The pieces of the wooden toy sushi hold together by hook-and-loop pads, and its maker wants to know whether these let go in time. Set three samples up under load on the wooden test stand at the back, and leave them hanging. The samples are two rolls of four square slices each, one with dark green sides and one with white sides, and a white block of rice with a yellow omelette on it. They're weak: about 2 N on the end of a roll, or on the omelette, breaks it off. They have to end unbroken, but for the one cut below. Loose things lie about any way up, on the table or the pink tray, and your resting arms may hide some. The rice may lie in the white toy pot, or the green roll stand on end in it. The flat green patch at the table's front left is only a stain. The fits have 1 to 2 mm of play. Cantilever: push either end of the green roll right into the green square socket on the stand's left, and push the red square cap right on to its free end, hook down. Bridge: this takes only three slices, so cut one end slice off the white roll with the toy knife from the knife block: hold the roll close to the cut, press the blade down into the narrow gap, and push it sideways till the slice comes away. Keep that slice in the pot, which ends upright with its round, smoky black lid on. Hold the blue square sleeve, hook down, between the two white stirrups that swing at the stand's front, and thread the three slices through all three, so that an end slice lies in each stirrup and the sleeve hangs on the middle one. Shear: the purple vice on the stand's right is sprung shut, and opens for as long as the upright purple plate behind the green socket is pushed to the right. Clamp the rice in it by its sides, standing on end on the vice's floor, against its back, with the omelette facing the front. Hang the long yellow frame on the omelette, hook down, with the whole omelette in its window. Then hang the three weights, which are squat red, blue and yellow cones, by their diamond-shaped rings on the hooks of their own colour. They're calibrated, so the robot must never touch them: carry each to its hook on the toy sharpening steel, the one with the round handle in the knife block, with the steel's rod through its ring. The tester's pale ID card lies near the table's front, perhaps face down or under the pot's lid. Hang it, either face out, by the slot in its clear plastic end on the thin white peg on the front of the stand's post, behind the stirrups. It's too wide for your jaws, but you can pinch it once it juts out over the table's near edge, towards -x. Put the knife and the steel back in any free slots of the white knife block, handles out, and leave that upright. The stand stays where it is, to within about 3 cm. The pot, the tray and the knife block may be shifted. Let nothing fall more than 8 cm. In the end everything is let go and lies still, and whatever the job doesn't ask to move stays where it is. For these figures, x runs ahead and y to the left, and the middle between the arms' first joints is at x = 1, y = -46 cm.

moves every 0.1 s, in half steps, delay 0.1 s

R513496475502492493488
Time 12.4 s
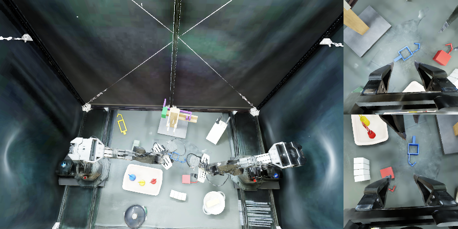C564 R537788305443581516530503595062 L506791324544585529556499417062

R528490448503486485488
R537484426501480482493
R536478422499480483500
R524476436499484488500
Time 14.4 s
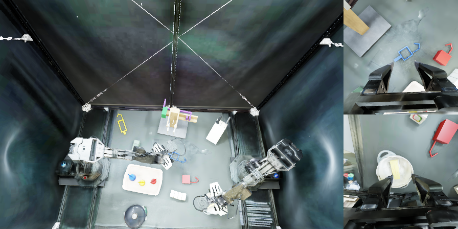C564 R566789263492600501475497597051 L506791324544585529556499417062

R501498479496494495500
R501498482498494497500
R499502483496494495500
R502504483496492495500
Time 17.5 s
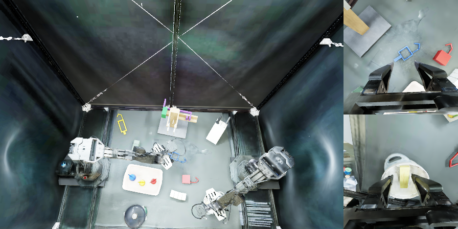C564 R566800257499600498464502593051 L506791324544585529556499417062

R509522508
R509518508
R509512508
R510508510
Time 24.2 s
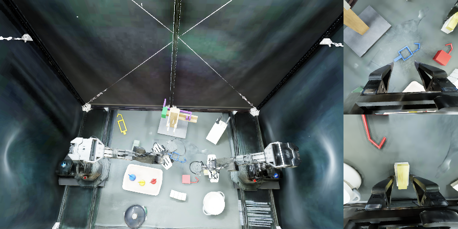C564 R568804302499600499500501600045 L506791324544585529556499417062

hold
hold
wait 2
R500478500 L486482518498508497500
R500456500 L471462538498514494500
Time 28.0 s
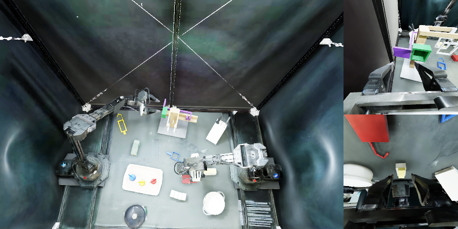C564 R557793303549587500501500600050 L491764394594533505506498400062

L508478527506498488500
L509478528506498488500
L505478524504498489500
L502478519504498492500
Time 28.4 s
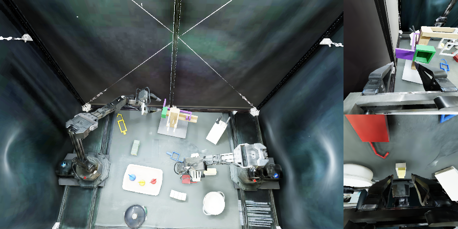C564 R557793303549587500501500600050 L492764396595530505505499400062

L499478516502498493500
L498478514502498493500
L498478514502498493500
L498478514504498495500
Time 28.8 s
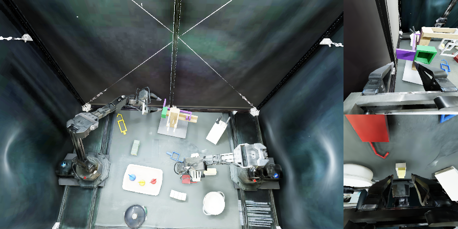C564 R557793303549587500501500600050 L493764396596529505505499400062

L498478514
L498478514
L497480512
L497480512
L497480512
L497480512
L497480512
L499482511
L497484510
L500490503
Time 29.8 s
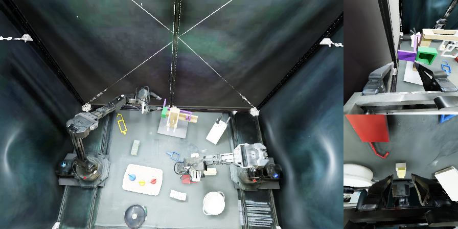C564 R557793303549587500501500600050 L493762398596528506506500400062

L500492503
L500492503
L500492503
L498494501
L498494501
L500494500
L501494502
L501494502
L500494500
L500496500
hold
R509520498500498500500
R518536497500494500500
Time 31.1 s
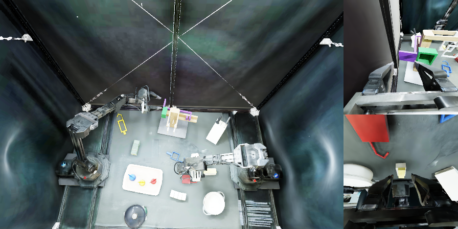C564 R556793303549587500501500600050 L492762398596527506506500400062

R520536497
R524536499499496496500
R527536502498496494500
R530536502500498493500
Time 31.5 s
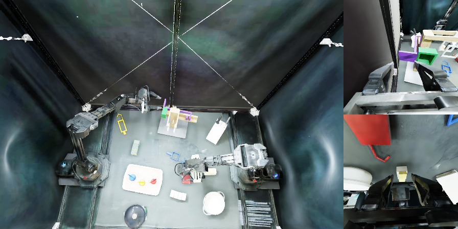C564 R558798302547589501499500600050 L492762398596527506506500400062

R527532502501498494500
R527528502501498494500
R523522500500498493500
R521520501500498493500
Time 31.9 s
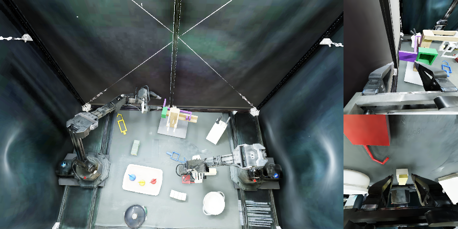C564 R559801302546589501498500600050 L492762398596527506506500400062

R524524502500498493500
R524524502500498493500
R524520502500498493500
R521516501500498493500
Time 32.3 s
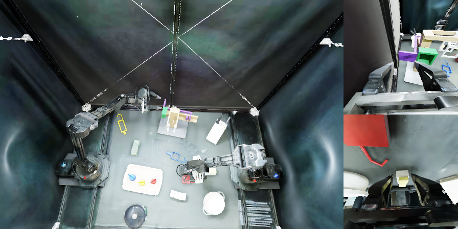C564 R560803302547588501498500600050 L492762398596527506506500400062

R518514501500498493500
R517510502500498493500
R517510502501498494500
R517510502501498494500
R518510501500500493500
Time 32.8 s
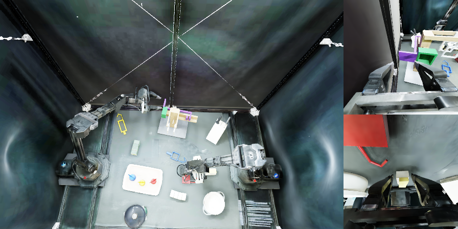C564 R561804302547588501498500600050 L492762398596527506506500400062

R517508502500500493500
R517508502500500493500
R517510502501500494500
R517510502
R517508502500500493500
R517508502500500493500
R517508502500500493500
R514508502
R514508502
R514510502
R514508502
R514508502
R514508502
R514508502
R514508502
R511508501
R508506501
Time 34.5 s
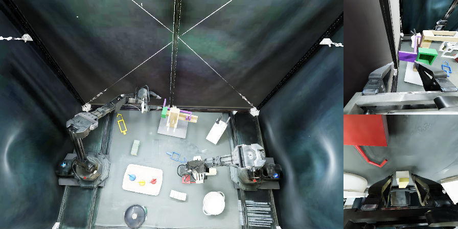C564 R562805302548588501498500600050 L492761398596527506506501400062

R506504501
R506502501
R506502501
R504502502
R504502502
hold
R503502500500498500495 L500500500500500500495
R503502500500498500495 L500500500500500500495
R503500500500500500495 L500500500500500500495
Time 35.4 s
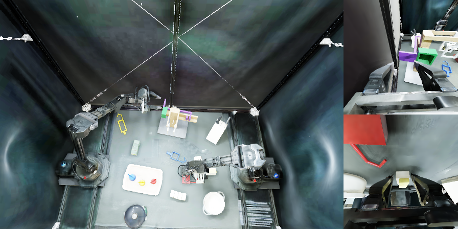C564 R563805302549587501498500600047 L492761398596527506506501400059

R501500502500500500495 L500500500500500500495
R501500502500500500495 L500500500500500500495
R501500502500500500495 L500500500500500500495
R501500502500500500495 L500500500500500500495
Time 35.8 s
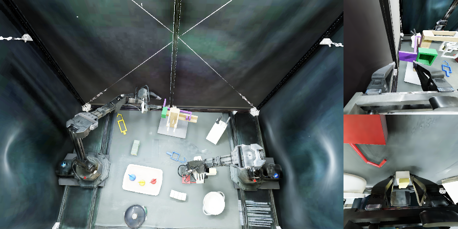C564 R563805302549587501498500600040 L492761398596527506506501400052

R503500500500500500495 L500500500500500500495
R503500500500500500495 L500500500500500500495
R500500500500500500495 L500500500500500500495
R500500500500500500495 L500500500500500500495
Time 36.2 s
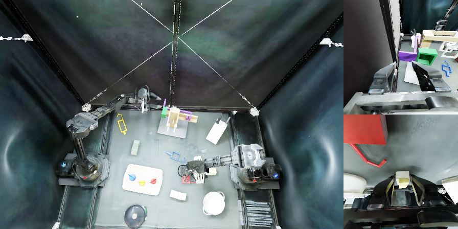C564 R563805302549587501498500600036 L492761398596527506506501400046

R500500500500500500495 L500500500500500500495
R500500500500500500508 L500500500500500500495
L500500500500500500495
L500500500500500500495
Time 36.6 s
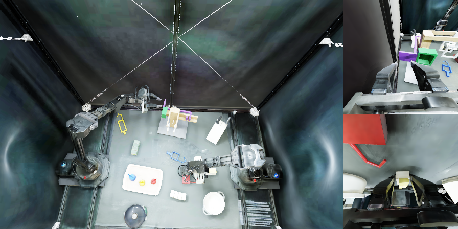C564 R563805302549587501498500600036 L492761398596527506506501400039

L500500500500500500495
L500500500500500500495
L500502500500500500495
L500500500500500500495
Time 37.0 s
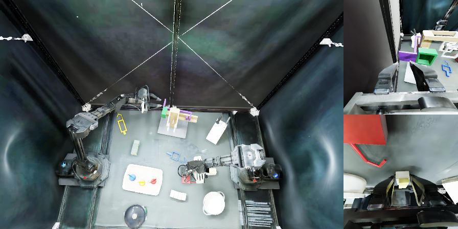C564 R563805302549587501498500600036 L492761398596527506506501400032

L500500500500500500495
L500500500500500500495
L500500500500500500495
L500500500500500500495
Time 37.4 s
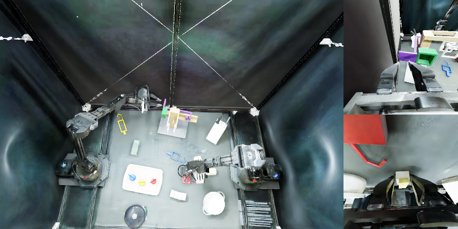C564 R563805302549587501498500600036 L492761398596527506506501400025

L500500500500500500495
L500502500500500500495
L500500500500500500495
L500500500500500500495
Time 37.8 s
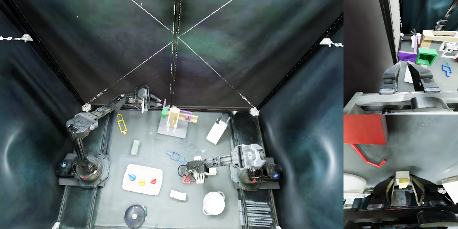C564 R563805302549587501498500600036 L492761398596527506506501400019

L500500500500500500495
L500500500500500500495
L500500500500500500495
L500500500500500500495
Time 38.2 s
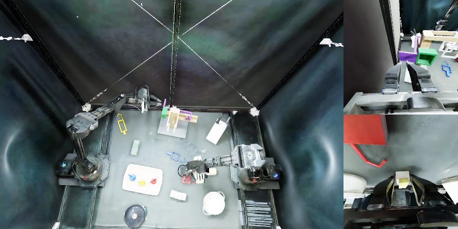C564 R563805302549587501498500600036 L492761398596527506506501400012

L500500500500500500495
L500500500500500500495
L500500500500500500495
hold
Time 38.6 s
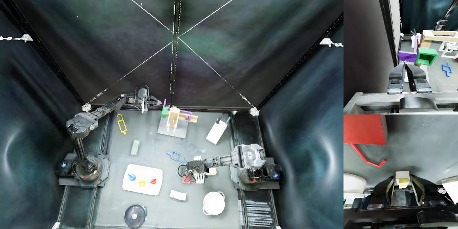C564 R563805302549587501498500600036 L492761398596527506506501400000

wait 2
R500478500 L508500497499500498508
R501458502 L518498494
R493446510508506507500 L526500491
R483444521513512513500 L530502490
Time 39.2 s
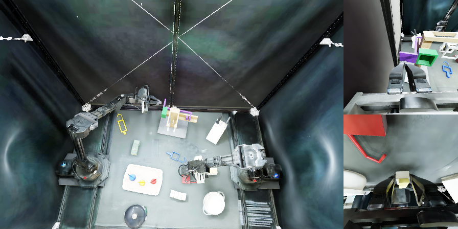C564 R564802302550586501498500600036 L493761398596526507507500400000

R476450531520520520500 L531504488
R473454541525524523500 L531506491
R471454545529528525500 L531510491
R470456546531528527500 L534512489
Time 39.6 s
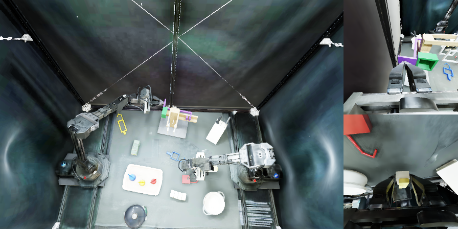C564 R562795307543590507510488599036 L496760398596526507507502400000

R469456549531528527500 L539510485
R469456549531528527500 L542510483
R469456549531528527500 L541510481
R468456550531528527500 L539510482
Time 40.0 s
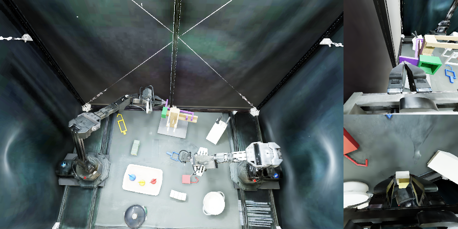C564 R559789314534593517528473592036 L500760398596526508508502400000

R466454548529528528500 L532512483
R468454550529528528500 L527510482
R469452552530528530500 L522512483
R467452553532526528500 L521510484
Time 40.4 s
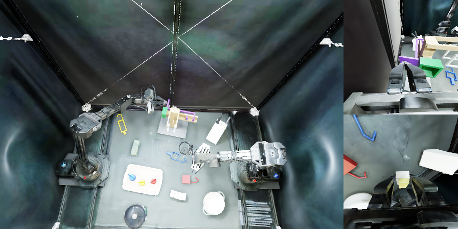C564 R556783322525593528547463580036 L502760398596526508508502400000

R467450553532528528500 L519512485
R469450554530528530500 L519512485
R470450553530528530500 L519512485
R471450555530528530500 L518510484
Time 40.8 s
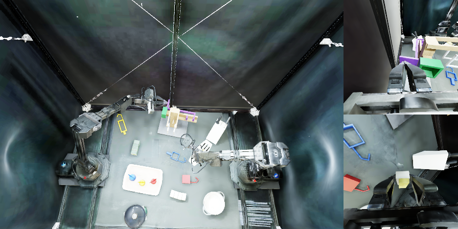C564 R552777329518589541565458563036 L502760398596526508508502400000

R469450554530528530500 L518512484
R470448556532528528500 L518512484
R470448556533528530500 L518512484
R473450556532528528500 L518512484
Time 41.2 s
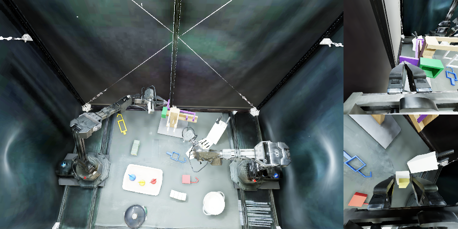C564 R549771337513584553580459544036 L502760398596526508508502400000

R473450556532528528500 L518512484
R473450556532528528500 L518512484
R473452556532526528500 L515508486
R473454556531526527500 L510504487
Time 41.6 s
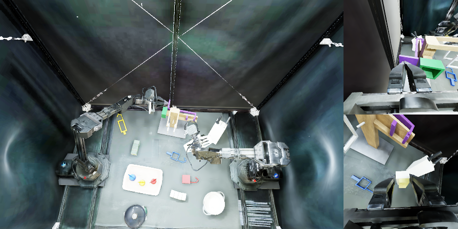C564 R546764345511575565592467523036 L503761397596526508508501400000

R473456556531528527500 L507504490
R474456555531528527500 L507504490
R474458555531526527500 L507504490
R476460551528524524500 L507504490
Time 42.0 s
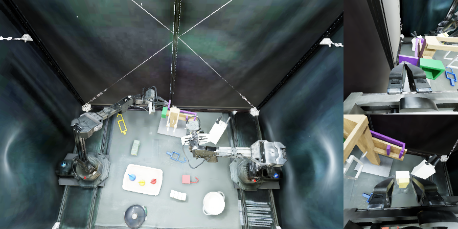C564 R542758353512565575598479503036 L503761397596526507508501400000

R481468537521516517500 L507502490
R484470532519514515500 L506502491
R483472531517512515500 L505502494
R485474529517512515500 L504502495
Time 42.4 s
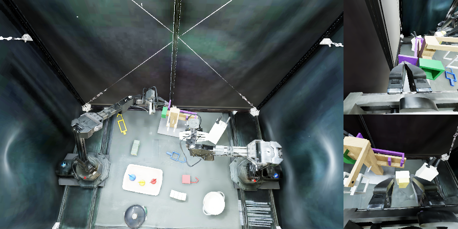C564 R540755358514558580599488491036 L504761396596526507507501400000

R486476528515510513500
R488476524514510512500
R487476523513510510500
R485476524514510512500
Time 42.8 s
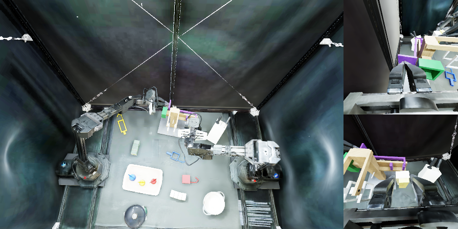C564 R539753361515554583599495485036 L504761396596526507507501400000

R487478523513508510500
R491480517510506507500
R494482515508504507500
R494484512506502505500
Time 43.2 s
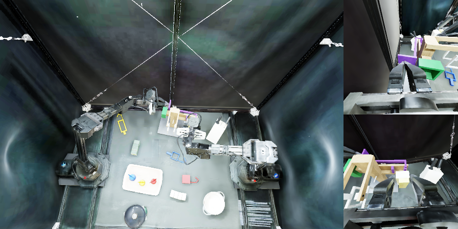C564 R538752363517551585598498482036 L504761396596526506507501400000

R494484509505502504500
R494484509504502505500
R494486509504502505500
R494486509504502505500
R494486509504502505500
R494486509504502505500
R494486509504502505500
R494486509504502505500
R496488508
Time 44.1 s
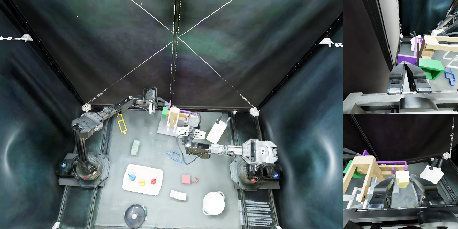C564 R537752363517550585598499481036 L504761396596526506506501400000

R498488507
R498488507
R496492505
R498494504
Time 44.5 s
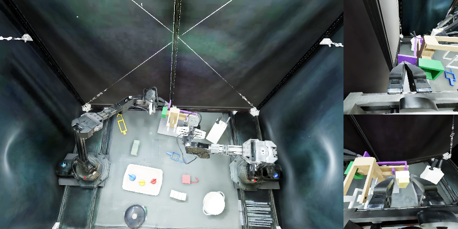C564 R537751364517550585598500481036 L504761396596526506506501400000

R498492504
R497494502
R497494502
R498492504
R498492504
R497494502
R497494502
R498492504
R498492504
R495494504
R495494504
R498494504
R498492504
R498494504
R498492504
R498492504
R498492504
R498492504
R498492504
R500496503
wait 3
R498504514
R498510527503500500500
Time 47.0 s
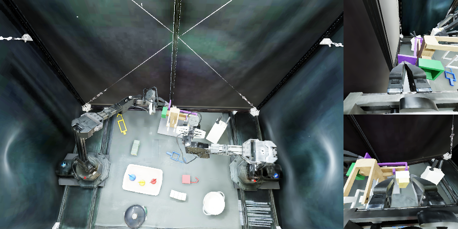C564 R537750364517549585598500480036 L504761396596526506506501400000

R498510524
R501508524
R501508522
R500508520
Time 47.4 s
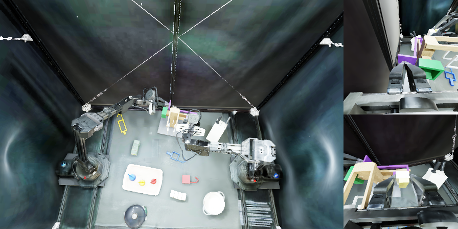C564 R537751369517548586598501480036 L504761396596526506506501400000

R502506519
R502506516
R501504514
R503506513
